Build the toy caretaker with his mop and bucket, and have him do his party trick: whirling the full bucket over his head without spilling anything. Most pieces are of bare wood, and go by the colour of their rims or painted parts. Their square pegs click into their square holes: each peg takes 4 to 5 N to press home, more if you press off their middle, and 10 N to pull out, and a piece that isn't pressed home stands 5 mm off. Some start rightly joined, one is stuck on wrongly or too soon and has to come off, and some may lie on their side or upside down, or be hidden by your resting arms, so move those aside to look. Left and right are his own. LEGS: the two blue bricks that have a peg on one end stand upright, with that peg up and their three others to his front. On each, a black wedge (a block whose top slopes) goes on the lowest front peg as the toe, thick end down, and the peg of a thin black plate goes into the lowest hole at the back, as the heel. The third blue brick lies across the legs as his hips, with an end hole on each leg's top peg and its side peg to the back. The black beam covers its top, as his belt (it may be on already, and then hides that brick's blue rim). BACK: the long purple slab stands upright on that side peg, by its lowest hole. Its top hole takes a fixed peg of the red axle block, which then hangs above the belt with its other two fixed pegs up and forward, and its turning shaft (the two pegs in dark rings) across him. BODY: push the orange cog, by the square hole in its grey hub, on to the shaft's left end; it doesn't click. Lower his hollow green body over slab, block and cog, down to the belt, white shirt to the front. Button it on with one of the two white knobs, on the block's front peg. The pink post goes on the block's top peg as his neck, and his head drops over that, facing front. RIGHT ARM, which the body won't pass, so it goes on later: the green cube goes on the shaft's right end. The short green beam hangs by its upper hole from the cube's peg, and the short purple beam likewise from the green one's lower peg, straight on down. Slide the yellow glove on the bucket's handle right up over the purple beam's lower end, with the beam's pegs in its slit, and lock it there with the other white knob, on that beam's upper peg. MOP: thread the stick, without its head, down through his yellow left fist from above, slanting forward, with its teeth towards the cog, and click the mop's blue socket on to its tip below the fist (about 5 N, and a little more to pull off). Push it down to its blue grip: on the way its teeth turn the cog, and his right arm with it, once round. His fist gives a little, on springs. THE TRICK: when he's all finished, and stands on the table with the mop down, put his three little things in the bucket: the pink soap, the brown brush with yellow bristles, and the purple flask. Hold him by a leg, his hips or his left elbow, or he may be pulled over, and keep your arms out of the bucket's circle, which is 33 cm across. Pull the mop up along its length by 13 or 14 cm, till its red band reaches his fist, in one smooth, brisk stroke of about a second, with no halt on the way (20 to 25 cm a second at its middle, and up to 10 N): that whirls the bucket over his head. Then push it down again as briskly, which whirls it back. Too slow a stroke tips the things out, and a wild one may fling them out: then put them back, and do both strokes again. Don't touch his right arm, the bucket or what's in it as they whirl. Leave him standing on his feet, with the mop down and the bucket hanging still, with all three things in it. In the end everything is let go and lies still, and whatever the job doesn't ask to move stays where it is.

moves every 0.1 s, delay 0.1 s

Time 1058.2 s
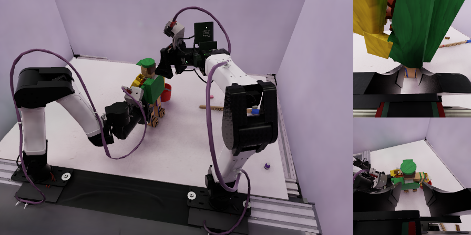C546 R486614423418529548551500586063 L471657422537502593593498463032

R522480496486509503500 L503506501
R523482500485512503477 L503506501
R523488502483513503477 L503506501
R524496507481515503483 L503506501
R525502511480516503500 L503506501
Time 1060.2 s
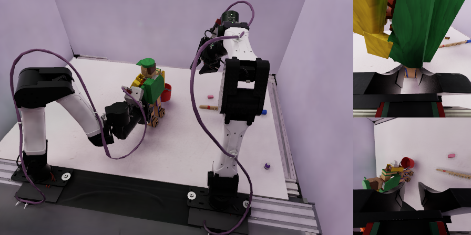C546 R520628440456570557585553499040 L471657422537502593593498463032

R535515512483525503500 L503506501
R535516510483525503500 L503506501
R536517509483525503500 L503506501
R536518508483525503500 L503506501
R537518507483525503500 L503506501
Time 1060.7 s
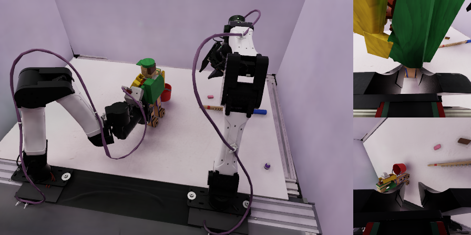C546 R531636444469580551578552466040 L471657422537502593593498463032

R537519505483525502500 L503506501
R537519503483526502500 L503506501
R537520501483526501500 L503506501
R538520500483526501500 L503506501
R539521499483526501500 L503506501
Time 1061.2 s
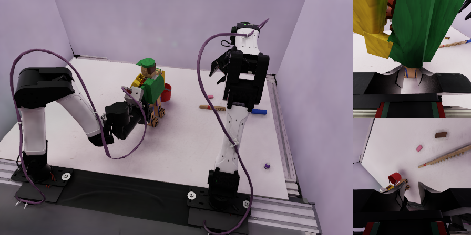C546 R541644446479588542566545439040 L471657422537502593593498463032

R539521497483526501500 L503506501
R539523494483527500500 L503506501
R539523492483527500500 L503506501
R539523490483527499500 L503506501
R539522490483527499500 L503506501
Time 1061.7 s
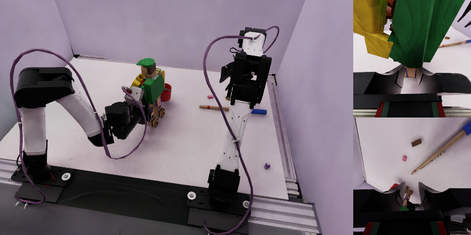C546 R553653447488595529545531416040 L471657422537502593593498463032

R539523487483527498500 L503507501
R539524485483527498500 L503506501
R537523482483525498500 L503506501
R534520483485523498500 L503506501
R530516484487520497500 L503506501
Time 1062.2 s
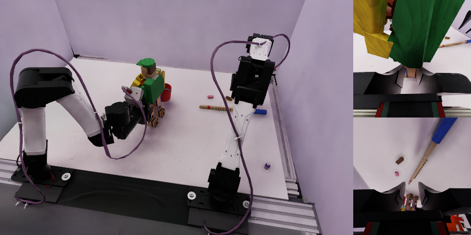C546 R567664444497599513517513402040 L471657422537502593593498463032

R521509486490515498500 L503506501
R517506487491512498500 L503506501
R516505488492511498500 L503506501
R516506488492510498500 L503506501
R517507487492510498500 L503506501
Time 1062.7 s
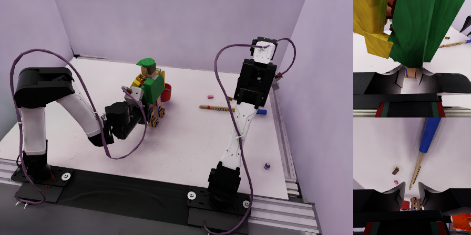C546 R571668442500600506505506400040 L471657422537502593593498463032

R517506487492510498500 L503506501
R516505487493509498500 L503506501
R515505487493509498500 L503506501
R514504488493508498500 L503506501
R512504489494506499500 L503506501
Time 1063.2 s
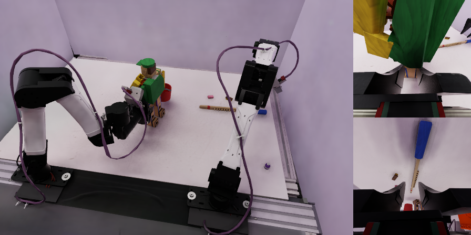C546 R575670441501600502497502400040 L471657422537502593593498463032

R510503490495505499500 L503506501
R508501490495504499500 L503506501
R507499490496503499500 L503506501
R507499490496503499500 L503506501
R507499490496503499500 L503506501
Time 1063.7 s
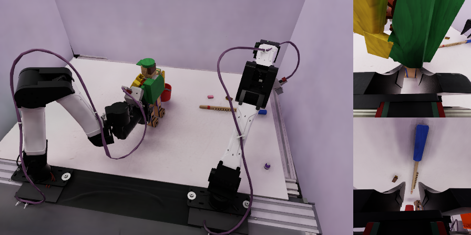C546 R576671441502600501495501400040 L471657422537502593593498463032

R507499490496503499500 L503506501
R507499490496503499500 L503506501
R507499490496503499500 L503506501
R507499490496503499500 L503506501
R506499491496503499500 L503506501
R504499494497502500500 L503506501
R502499498 L503506501
L503506501
L503506501
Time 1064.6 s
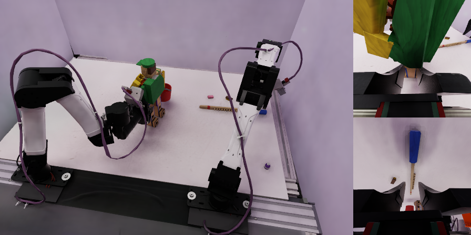C546 R577670439502600498493498400040 L471657422537502593593498463032

R500502500 L503506501
L503506501
L503506501
L503506501
L503506501
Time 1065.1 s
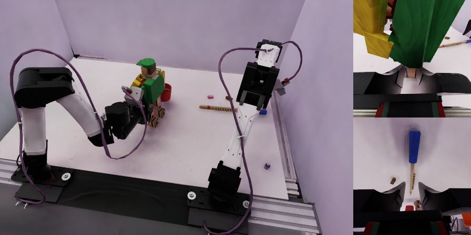C546 R577670438502600497493497400040 L471657422537502593593498463032

L503506501
L503506501
L503506501
L503506501
L503506501
R500510499499502500494 L503506501
R501518499498504500494 L503506501
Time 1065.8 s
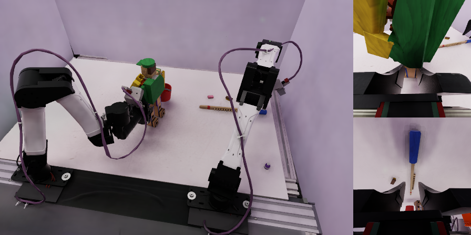C546 R577670439502600497493497400040 L471657422537502593593498463032

R501525498497505501495 L503506501
R502526498497505501500 L503506501
R502524499498504500500 L503506501
R501521499 L503506501
R500518499 L503506501
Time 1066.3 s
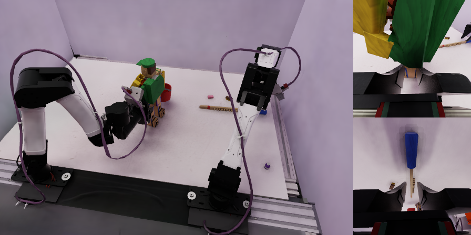C546 R577677437501600494488494401034 L471657422537502593593498463032

R500516500 L503506501
R501513501 L503506501
R501512500 L503506501
R500513500 L503506501
R500511498 L503506501
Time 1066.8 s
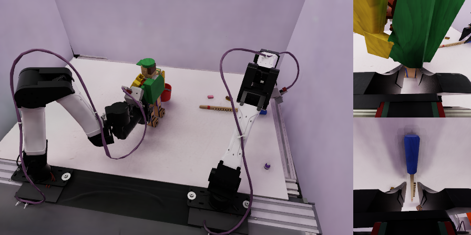C546 R578681438501600494488494401034 L471657422537502593593498463032

R500507499 L503506501
R500505499 L503506501
R500504498 L503506501
R499504498 L503506501
R499504497 L503506501
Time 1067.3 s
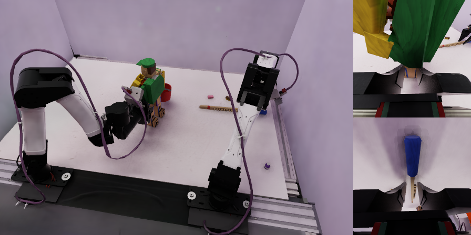C546 R578682438501600494488494401034 L471657422537502593593498463032

R499504497 L503506501
R499504497 L503506501
R499504497 L503506501
R499504497 L503506501
R499502498 L503506501
L503506501
L503506501
L503506501
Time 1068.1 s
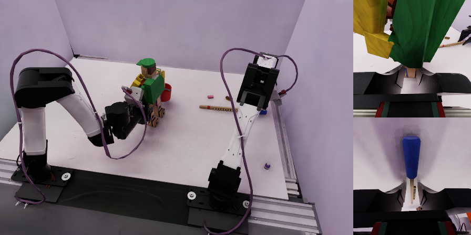C546 R578683437501600493488494401034 L471657422537502593593498463032

R500497500500500500482 L503506501
R500495500500500500482 L503506501
R500495500500500500471 L503506501
R500495500501500500483 L503506501
R500495500501500500490 L503506501
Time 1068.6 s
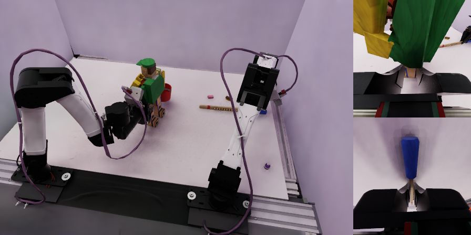C546 R578683438501600494487494401009 L471657422537502593593498463032

R500495500501500500492 L503506501
R500496500501500500492 L503506501
R500495500501500500492 L503506501
R500495500 L503506501
R500495500 L503506501
R496489500501501500492 L503506501
R493482499501502500492 L503506501
R482478497501505500492 L503506501
R471474496501508500492 L503506501
R461474495501511500492 L503506501
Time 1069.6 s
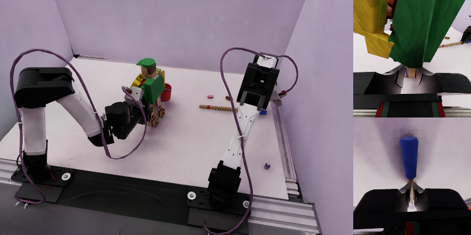C546 R576683435500600491483491402009 L471657422537502593593498463032

R455476500503512499492 L503506501
R455484502504512499492 L503506501
R460491503504512499492 L503506501
R469495505504511499492 L503506501
R476497507505509499492 L503506501
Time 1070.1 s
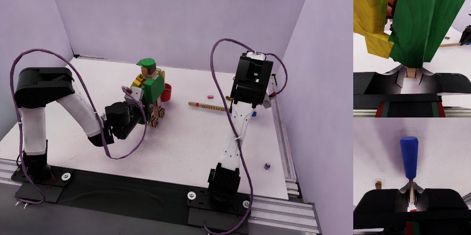C546 R561679432501599489470490405009 L471657422537502593593498463032

R480498508505507500492 L503506501
R482497507505506500492 L503506501
R484495508505504500492 L503506501
R486493508505503500492 L503506501
R488493508504501501492 L503506501
